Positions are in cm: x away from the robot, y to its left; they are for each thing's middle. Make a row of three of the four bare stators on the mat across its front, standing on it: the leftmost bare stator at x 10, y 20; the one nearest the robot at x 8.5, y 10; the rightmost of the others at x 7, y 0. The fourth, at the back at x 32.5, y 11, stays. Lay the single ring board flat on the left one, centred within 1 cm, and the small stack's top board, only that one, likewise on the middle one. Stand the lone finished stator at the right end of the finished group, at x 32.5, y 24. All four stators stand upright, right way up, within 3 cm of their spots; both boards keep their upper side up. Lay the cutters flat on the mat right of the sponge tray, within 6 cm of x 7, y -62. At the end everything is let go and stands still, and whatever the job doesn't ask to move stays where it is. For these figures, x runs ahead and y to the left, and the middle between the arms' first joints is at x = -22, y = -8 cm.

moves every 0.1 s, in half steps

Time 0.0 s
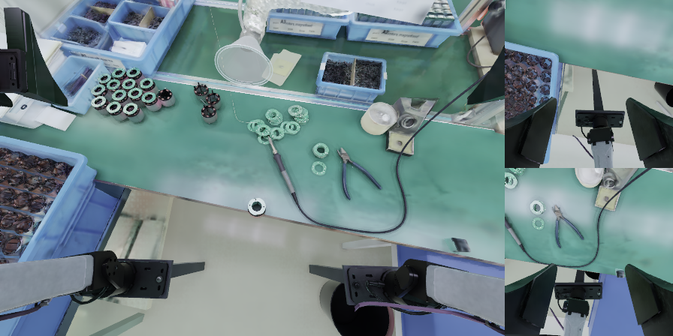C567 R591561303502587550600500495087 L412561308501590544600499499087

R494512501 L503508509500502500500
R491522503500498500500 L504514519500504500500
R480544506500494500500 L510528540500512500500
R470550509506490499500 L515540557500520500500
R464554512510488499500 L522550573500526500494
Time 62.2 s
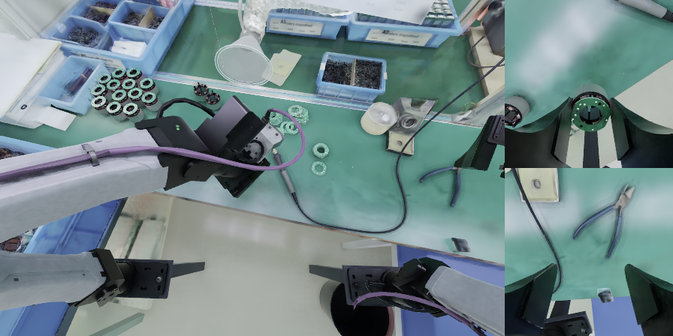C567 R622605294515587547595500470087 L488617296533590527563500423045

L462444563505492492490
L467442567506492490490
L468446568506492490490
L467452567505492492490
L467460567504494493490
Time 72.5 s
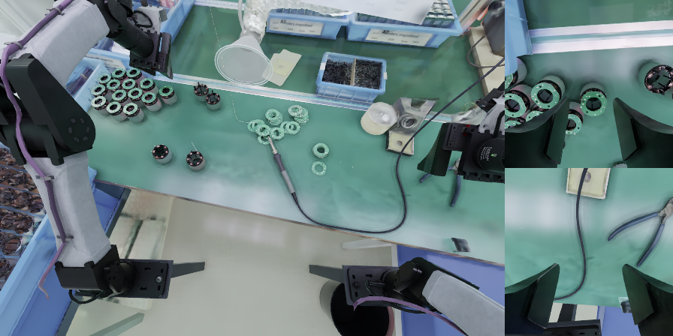C567 R602610296506584554599502487080 L429615379514587548597499475055

R426508524522488495495 L549480467496476500500
R426506526522488495500 L572474470500468500500
R428506527521490497495 L584472469504462498500
R427506529523490498500 L586470474508456498500
R428506530523490498495 L575474479512452500505
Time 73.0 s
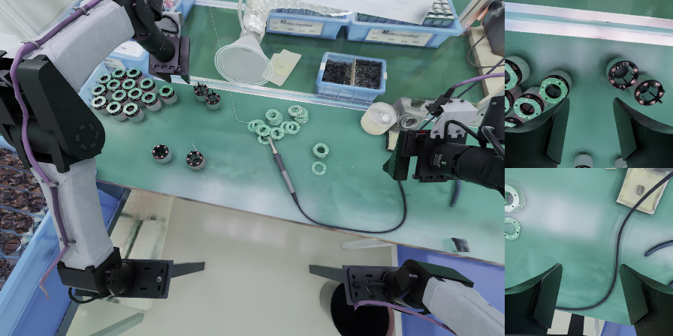C567 R583613299497579561600502503073 L444614372505589545600499490055

R428506530524490499500 L566478486514450500505
R427504532524490499494 L558480492514452500505
R427502532526492500500 L551480495514456500500
R426500533528492501495 L543480496514460500500
R428500535527492503500 L535482497513464501500
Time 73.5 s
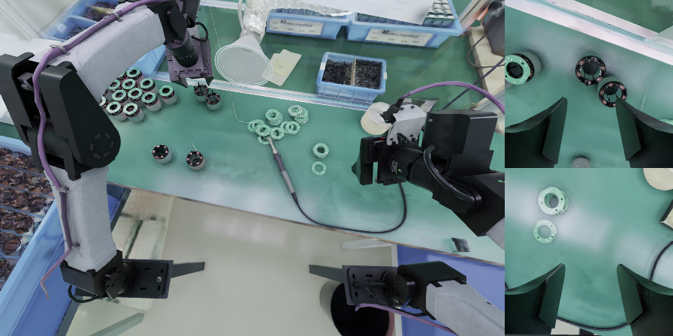C567 R566617302487574566598501518066 L457614369494587549599500513061

R434498536527494503495 L530486498512470500500
R439502537526494505500 L524492496509474501500
R448508533521496504500 L520502494506476502500
R456508529518498505500 L519508493503478502500
R464506527518500505500 L519516493502480504500
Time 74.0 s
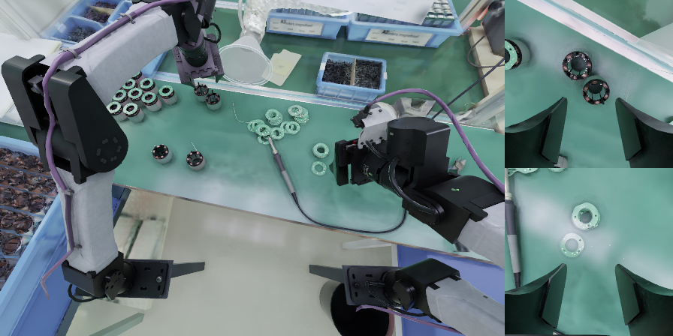C567 R554620305479568571596501527062 L463612368489585552597498525061

R468504524518500505500 L516526494501482506500
R473506523516500505500 L510540492498484506500
R477506521514500504500 L504550493496484507500
R484502518512502503500 L499548494496488507500
R486504515512502503495 L496544495496492507500
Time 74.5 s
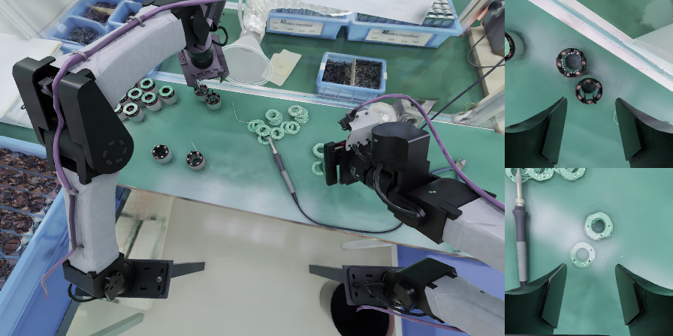C567 R548622307476564573595501531061 L465613368485584553595497532061

R489506514512502503495 L497536493496494507500
R490510512509502504500 L497536493496496507500
R491512511508502503500 L497536493496496507500
R490510512509502504500 L500536493496496507500
R491510511509502504500 L499534494495498504500
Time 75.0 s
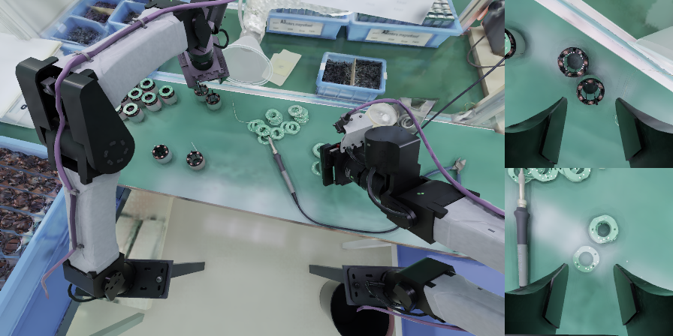C567 R547625308474563573595501533058 L465615367483584552594499534061

R495506508508502503500 L499528497
R496500509508502503500 L500514500
R497496508508504503500 L501500506
R498498506508504503500 L500494507
R500500504506504502500 L501494506
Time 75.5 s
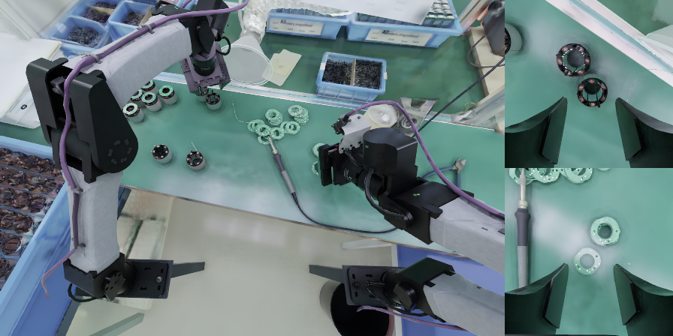C567 R546625308474562574594501533058 L465618367482585550594500534061

R500500504506504502500 L500494504
R501498506 L501496503
R501498506
hold
hold
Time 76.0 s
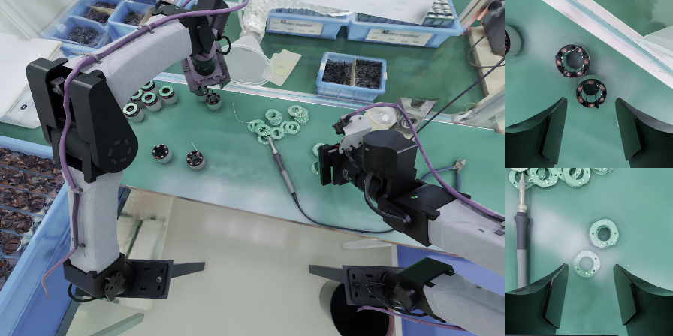C567 R546625309474559576595501531058 L465618367482584550594500534061

hold
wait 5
L499508502
L500520500
L498532499
L497540498
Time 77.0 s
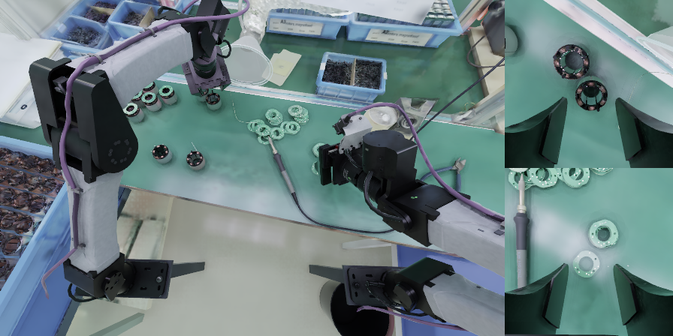C567 R546625309475559577595501531058 L465621367482585550594500534061

L499534502
L502528504
L502530504
L499534502
L499536502
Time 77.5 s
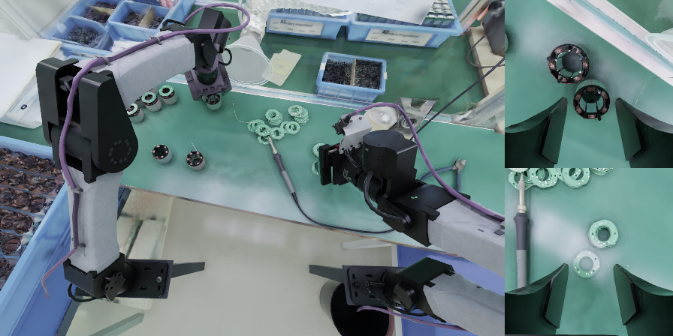C567 R546625309475559576595501531058 L465626367482584551594500534061

L499536502
R493510500 L500530500
R489518502 L499526497
R485524505 L498522496
R485520509 L498520496
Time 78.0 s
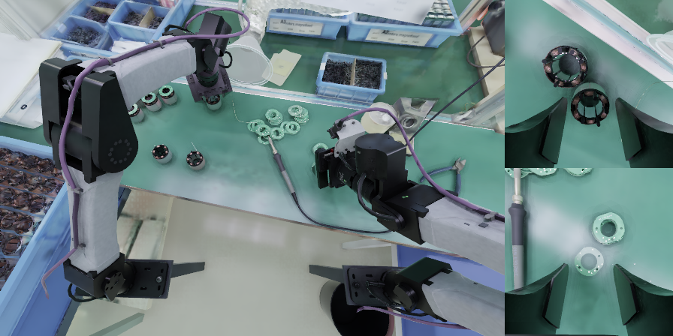C567 R545630308475563574595500532058 L465628368483584552594498534061

R489512514507502504500 L496520495
R491508513508502505500 L496518495
R493500515509502504500 L496518495
R494500513509502504500 L498514496496500502460
R493500515508502503500 L499508497499500502460
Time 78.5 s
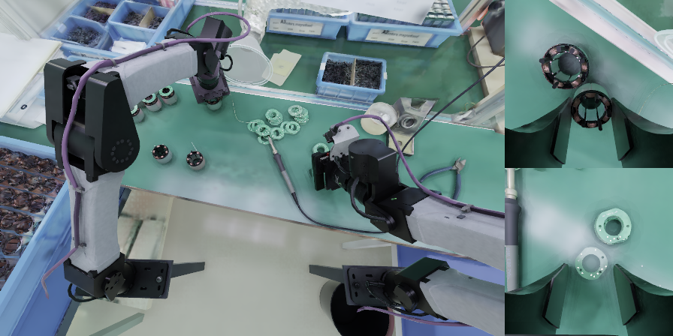C567 R545634308475562574595500532058 L465630367482584551594499534046

R495502511507502504500 L501500498499500502460
R495504511505502503500 L498500499499500502460
R496506509507502504500 L498498499499500502460
R497508508
R499508502
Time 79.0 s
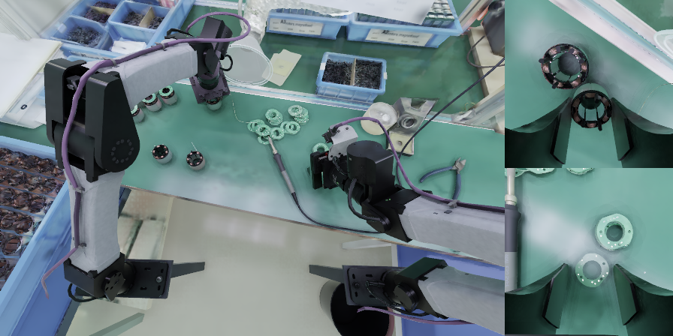C567 R544635310474559576595501532058 L465630367482584551594499534046

R501508498
R503510495
R503510495
R503510495
R503510495
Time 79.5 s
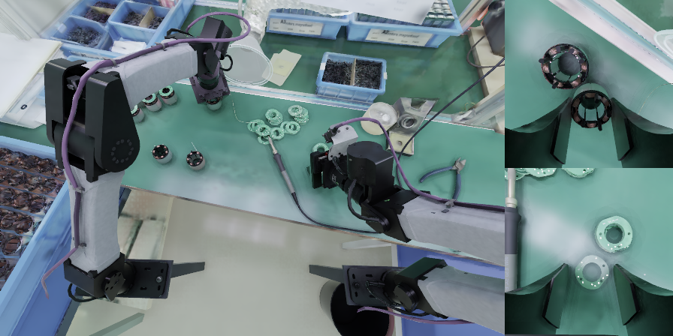C567 R544635310474558577595501532058 L465630367482584551594499534046

R503508492
R503510492
R503508492
R503508492
R503508492
R503508492
R503508492
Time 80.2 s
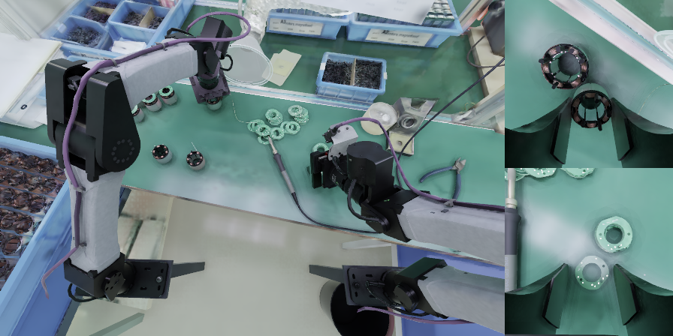C567 R544635311474558577595501531058 L465630367482584551594500534046

R503508492495500497473 L498480503503502502490
R503508492495500497473 L495460508506504502490
R500508493495498497483 L499434502506512502490
R500508493495498497489 L504410498509522501490
R500508493497498498489 L517400478510532499490
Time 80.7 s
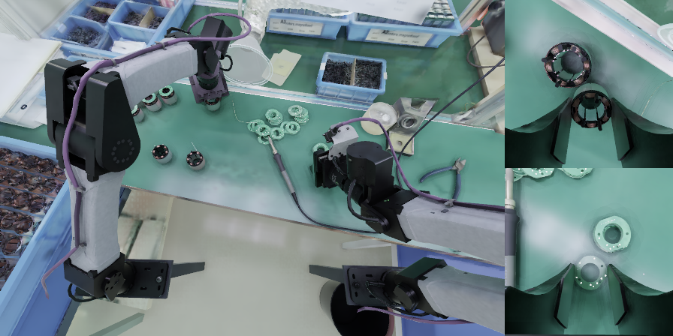C567 R544635311475558578595501530042 L464629366481585549595504530046

R499506494497498498489 L528388456512540496490
R499506494 L541390436513546491490
R500506496 L557394434516548486490
R500496496 L568410439519550481490
R500486496 L569424444520550480490
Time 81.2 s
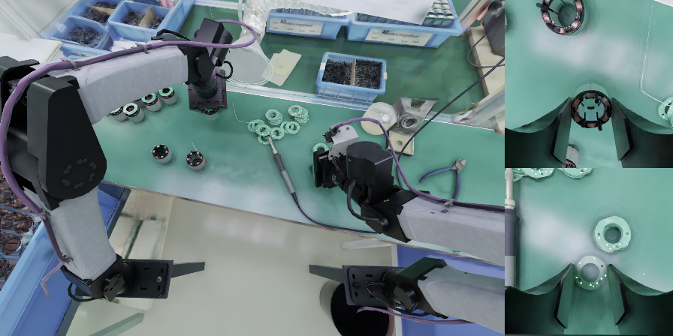C567 R544635310475558578595501530042 L467623350490587548599508506046

R500468496 L567434443520550480490
R501450498 L568434446521550478490
R498440506 L571432445521550478490
R494430517508498503490 L572432447522550476490
R488430530515498507490 L572434444521550475490
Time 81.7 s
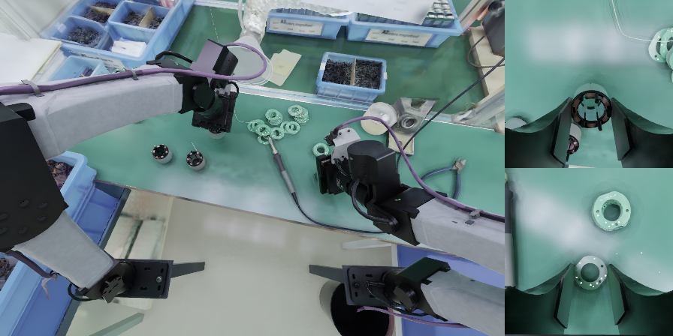C567 R547635304478568570595499530042 L473622334504588547598507480046

R481430540521498509490 L569438440521550475490
R480430546526498512490 L569444440518550476490
R478430550527498513490 L569450440518548476490
R478430550527498513490 L567456448518546476490
R477430551527498513490 L562464455516542475490
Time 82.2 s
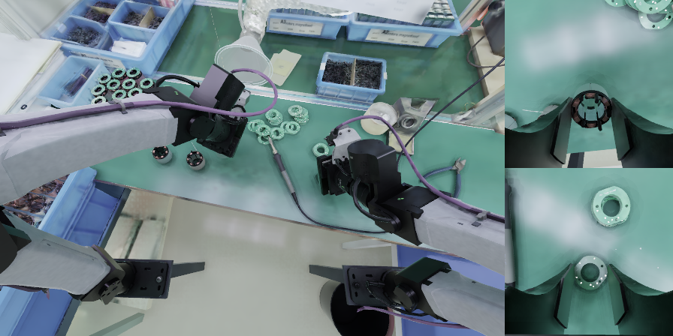C567 R547634304479569569595499530042 L478623319516589543589505455046

R478434550527498513490 L557468467516538475490
R483446541522498510490 L554472475517534473490
R486464529516498508490 L552472486517530473490
R491476521511498505490 L549472494517526473490
R495484516509500504490 L548470502517524473490
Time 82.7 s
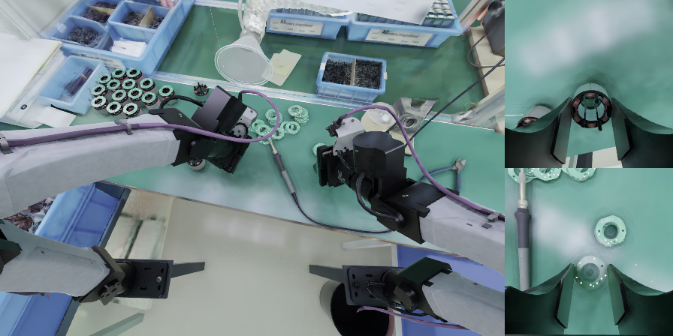C567 R544627308475562575595501532042 L480628312522589540582505444046

R498490511506500502490 L548472507517522473490
R501494506 L545476508515520474490
R502500501 L544480509515518474490
L542484508513516475490
L537492505512514477490
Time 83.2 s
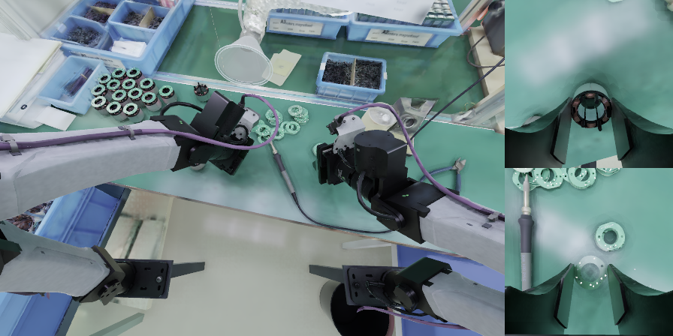C567 R544626310474560576595501532042 L482630313527587541579504439046

L532490502509512479490
L527494498507512481490
L524496496505512482490
L520498494504510483490
L515500491503510485490
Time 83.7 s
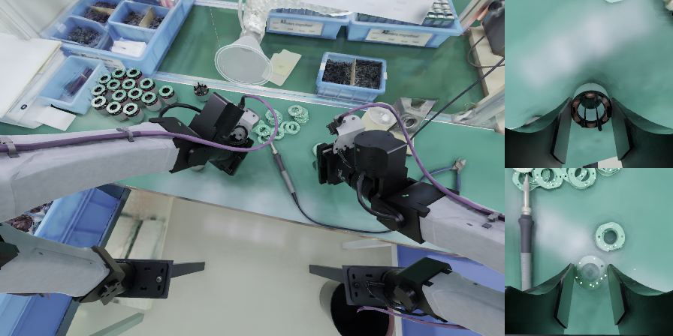C567 R544626310474560576595501532042 L482630313528586542579504439046

L513504487500510486490
L510504485500510486490
L511504486499510487490
L512504484499510487490
L512504484499510487490
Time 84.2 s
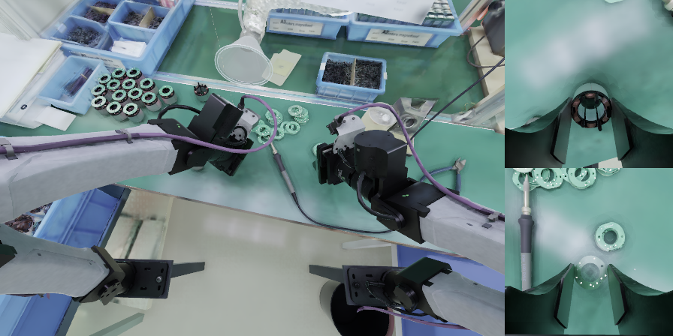C567 R544626310474560576595501532042 L482630313529586543579504438046

L512506484499510487490
L511504486499510487521
L511506486498510489521
L512504484498510489519
L517492496500506488500
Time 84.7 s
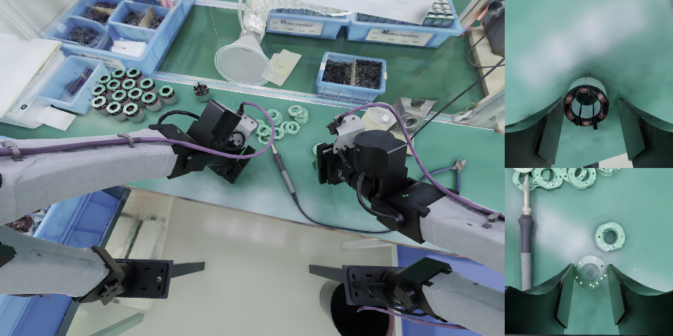C567 R544626310474560576595501532042 L481632310531587539577502436066

L518484505503504488500
L513484509504502491500
L507486507504500493500
L504488505
L503488502
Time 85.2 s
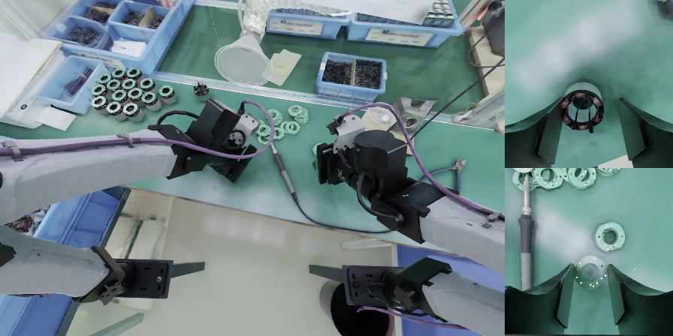C567 R544626310474560576595501532042 L483632311535585540576499435066

L502488501
L502490501
L502494501
hold
hold
hold
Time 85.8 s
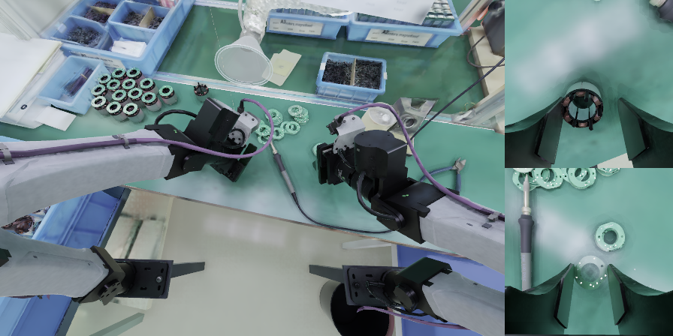C567 R544626310474560576595501532042 L483630311536584541576499435066

L500488500499500502514
L500476500499500502514
L500450500499500502509
L498428499
L496410500498494503500
